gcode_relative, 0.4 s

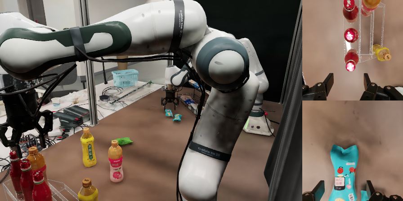R 587 -427 51, 0 0 -100, -82 -57 0, 76. L 397 793 412, -2 0 -100, -15 -99 0, 60. Camera -169 1082 762, 49 -80 -35, -85 -53 0

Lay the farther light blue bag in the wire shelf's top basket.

T1 G91 G1 X-0.5 Y-0.3 Z-11.2 A0.0 B0.0 C0.0 S75.9
T2 G91 G1 X0.0 Y0.0 Z0.0 A0.0 B0.0 C0.0 S59.7
